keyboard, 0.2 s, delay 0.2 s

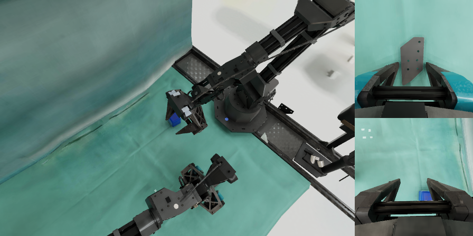R -16 582 278, -60 76 -27, -57 -16 81, 56. L 100 687 105, 34 90 27, 60 1 -80, 56. Camera 689, 0 89 47, 100 0 0

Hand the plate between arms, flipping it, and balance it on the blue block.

L> s1 x21
